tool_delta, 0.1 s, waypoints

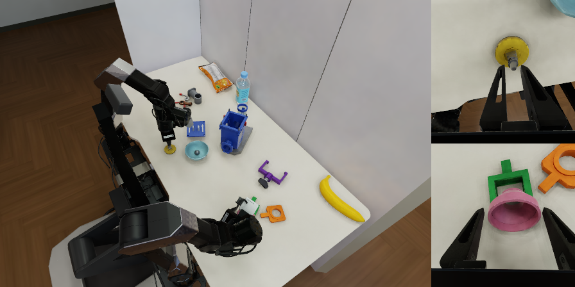R 99 798 347, 40 61 68, 81 11 -58, 74. L -188 777 654, -1 100 0, 30 1 -95, 21. Camera 831, 0 77 64, 100 0 0

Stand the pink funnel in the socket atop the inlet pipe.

R500500500500500500446 L500500500500500500501
